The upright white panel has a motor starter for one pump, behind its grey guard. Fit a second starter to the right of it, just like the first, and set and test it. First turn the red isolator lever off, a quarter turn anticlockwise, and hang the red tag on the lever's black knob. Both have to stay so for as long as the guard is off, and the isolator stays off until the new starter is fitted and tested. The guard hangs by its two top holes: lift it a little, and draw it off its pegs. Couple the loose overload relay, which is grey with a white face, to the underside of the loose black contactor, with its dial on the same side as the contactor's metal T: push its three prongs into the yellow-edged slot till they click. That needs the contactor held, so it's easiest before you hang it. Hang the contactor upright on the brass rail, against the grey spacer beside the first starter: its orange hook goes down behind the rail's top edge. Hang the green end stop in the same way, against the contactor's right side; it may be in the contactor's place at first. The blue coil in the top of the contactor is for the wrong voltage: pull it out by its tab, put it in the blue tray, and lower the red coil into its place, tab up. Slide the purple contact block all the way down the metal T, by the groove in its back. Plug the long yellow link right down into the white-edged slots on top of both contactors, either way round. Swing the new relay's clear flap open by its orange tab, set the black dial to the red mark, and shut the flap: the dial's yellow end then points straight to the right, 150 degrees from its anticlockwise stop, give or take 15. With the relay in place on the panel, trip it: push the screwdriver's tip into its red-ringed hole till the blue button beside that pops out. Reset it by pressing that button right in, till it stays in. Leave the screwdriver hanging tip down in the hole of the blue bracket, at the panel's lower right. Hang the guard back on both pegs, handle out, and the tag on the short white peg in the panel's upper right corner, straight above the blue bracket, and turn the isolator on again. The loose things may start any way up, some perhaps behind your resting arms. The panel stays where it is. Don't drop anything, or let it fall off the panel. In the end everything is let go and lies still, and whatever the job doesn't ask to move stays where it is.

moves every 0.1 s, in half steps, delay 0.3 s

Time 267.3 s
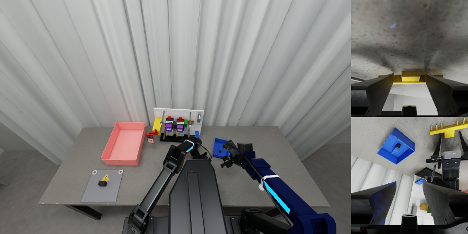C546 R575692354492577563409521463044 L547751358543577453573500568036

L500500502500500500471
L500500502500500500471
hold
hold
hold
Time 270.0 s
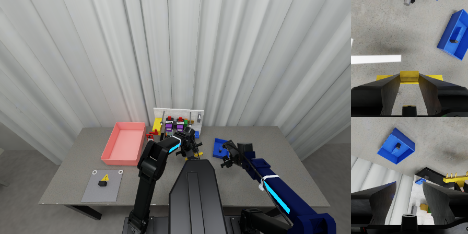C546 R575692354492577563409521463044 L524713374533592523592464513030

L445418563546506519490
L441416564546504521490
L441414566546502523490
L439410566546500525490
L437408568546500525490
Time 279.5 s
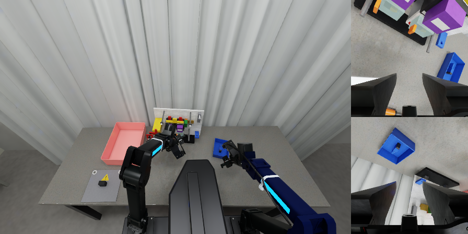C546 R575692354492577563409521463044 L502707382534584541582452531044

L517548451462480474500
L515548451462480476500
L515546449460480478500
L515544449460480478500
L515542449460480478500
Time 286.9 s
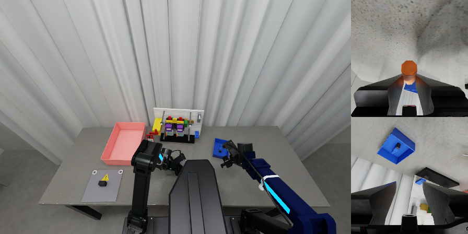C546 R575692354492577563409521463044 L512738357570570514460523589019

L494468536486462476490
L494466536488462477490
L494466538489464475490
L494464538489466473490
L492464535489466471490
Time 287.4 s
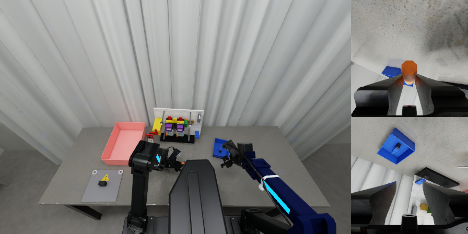C546 R575692354492577563409521463044 L509734364571564529438539568019

L493466533489468471490
L493466533491468469490
L493466533491468469490
L493468533489470467490
L491466533489472467490
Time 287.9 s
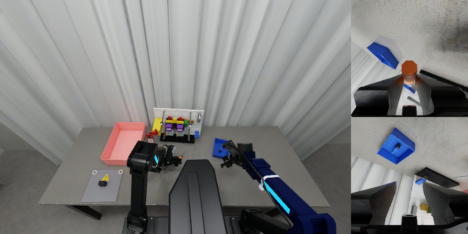C546 R575692354492577563409521463044 L506728372571554545430559540019

L491466531492472465490
L491466531492472465490
L491466529492476465490
L491466529494478465490
L495470534497484472490
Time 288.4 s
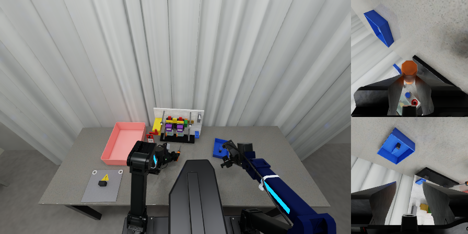C546 R575692354492577563409521463044 L503724379570545556437576518019

L498474540498490478490
L501480528501496486490
L504486522503500492490
L508490521
L506488523
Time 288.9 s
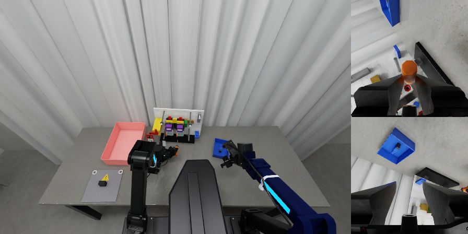C546 R575692354492577563409521463044 L501720387568535564450587505019

L506492517
L505494515
L505494515
L505494515
L505492515
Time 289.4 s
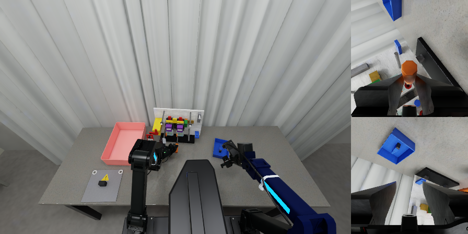C546 R575692354492577563409521463044 L502719391568535565451587505019

L505494509
L504494502
L504494498
L504492498
L504492498
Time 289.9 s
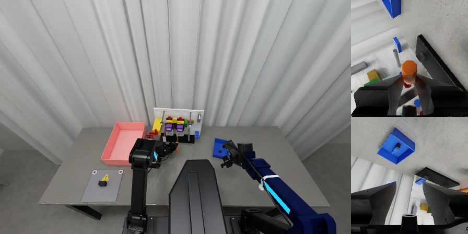C546 R575692354492577563409521463044 L502719394568535565451587505019

L504492498
L504492498
L504492500
L502496500
hold
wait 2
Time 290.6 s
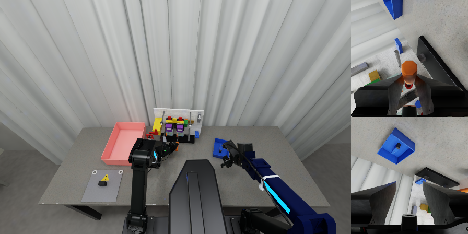C546 R575692354492577563409521463044 L502719393569534564452587506019

hold
L500500502498498500490
L500500504498494500490
L501500508
L501500512
L503500512
L501504510
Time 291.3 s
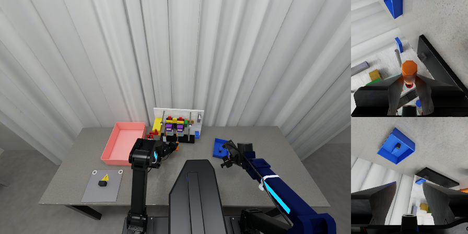C546 R575692354492577563409521463044 L502719394568534565451587506019

L501504512
L503504514
L501504510
L501502512
L500502516
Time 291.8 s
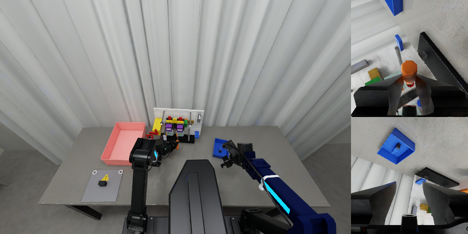C546 R575692354492577563409521463044 L503718397568533565451587506019

L501500514
L499500508
L497500506
L497500506
L499500506
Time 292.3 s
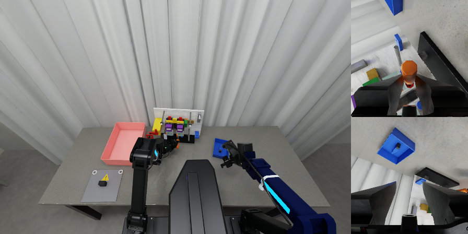C546 R575692354492577563409521463044 L503718399569534564452587506019

L497500506
L497500506
L497500506
L497500506
L497500506
L497500506
L497500506
L497500506
L497500506
L497500492
L496502479
L495500467
L496500463
L500498458
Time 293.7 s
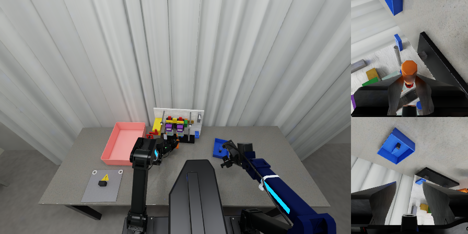C546 R575692354492577563409521463044 L503719397568534565451587505019

L504496458
L505492470
L516492484
L521492490
L521494492
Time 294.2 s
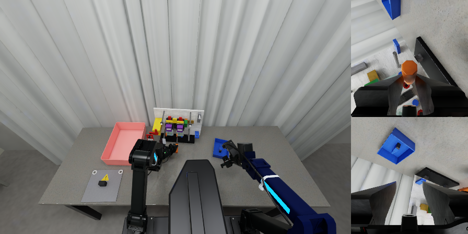C546 R575692354492577563409521463044 L502720389567535566451587504019

L515494493
L513494495
L513496495
L517496496
L521494496
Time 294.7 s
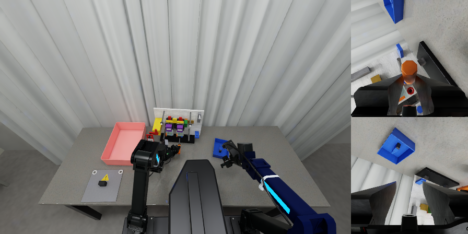C546 R575692354492577563409521463044 L506719389567535566451587504019

L515496495
L507500495
L503500494
L501500494
L503500494
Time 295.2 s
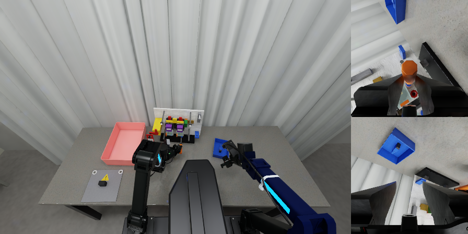C546 R575692354492577563409521463044 L509719389567534566451587505019

L501500494
L502498496
L502498496
hold
hold
hold
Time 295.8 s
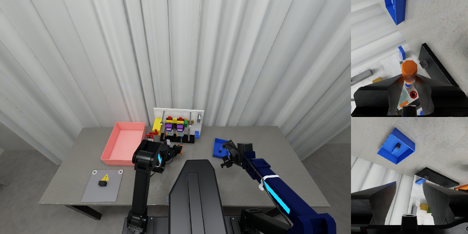C546 R575692354492577563409521463044 L509719388567534566451587504019

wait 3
L499498506
L501498512498502502490
L500500516
L498504516
L496506516
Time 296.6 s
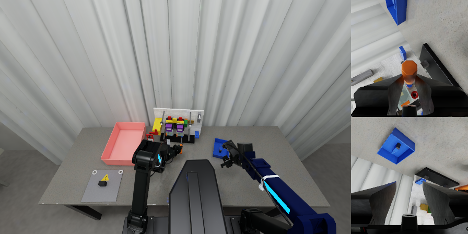C546 R575692354492577563409521463044 L510718389568534565452587505019

L496506518
L495508514
L495508514
L494506516
L495506514
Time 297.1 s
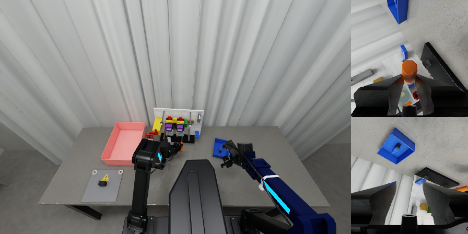C546 R575692354492577563409521463044 L510718392568534564452587505019

L493508507
L493506507
L493506507
L493506507
L493506507
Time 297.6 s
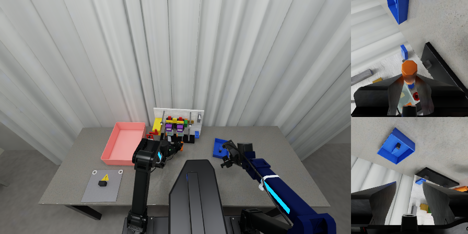C546 R575692354492577563409521463044 L511718393569535563452588505019

L493504507
L491502507
L493502507
L493502507
L493500507
L493500505
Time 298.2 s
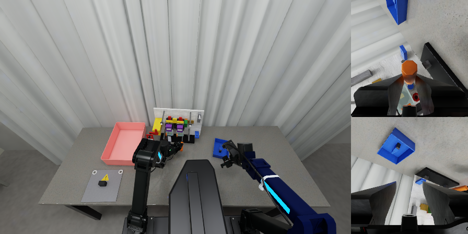C546 R575692354492577563409521463044 L511719393569535563451587505019

L493500505
L493500505
L493500505
L493498505
L493500505
L493500505
L494500497
L493500491
L496498481
L505494470
L518492460501512494490
L525496454499516494490
L526494458499516494490
L526494460499516494490
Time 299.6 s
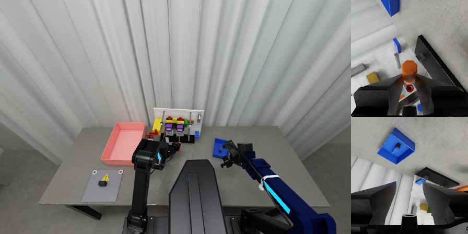C546 R575692354492577563409521463044 L506720392562536569448585501019

L526494460499516494490
L526496458499516494490
L526496460499516494490
L528496467497516494490
L527494473497516494490
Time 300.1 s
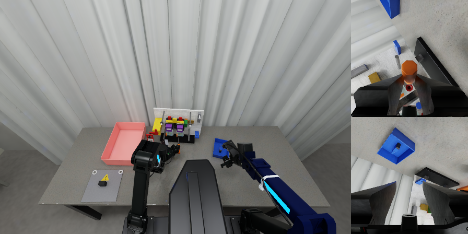C546 R575692354492577563409521463044 L505720388562536570448585502019

L527494475497516494490
L527498475496516496490
L527498475496516496490
L527500473496516496490
L522500478496516496490
